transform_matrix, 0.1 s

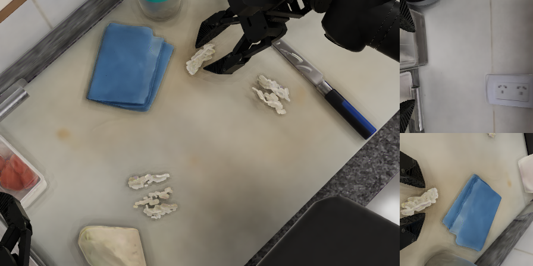R 437 -225 28, 30 64 -71, 91 -42 0, 41. L 487 232 195, 96 -13 -24, -13 -99 -1, 95. Camera 170 41 1065, 16 -15 -98, -69 -72 0
right matrix: 0.297 0.907 0.297 0.437 0.642 -0.420 0.641 -0.225 0.706 0.000 -0.708 0.028; gripper: 0.041
left matrix: 0.241 -0.133 0.961 0.487 -0.041 -0.991 -0.127 0.232 0.970 -0.009 -0.244 0.195; gripper: 0.095

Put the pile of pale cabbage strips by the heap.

right matrix: 0.297 0.907 0.298 0.439 0.643 -0.421 0.640 -0.226 0.706 0.002 -0.708 0.028; gripper: 0.000
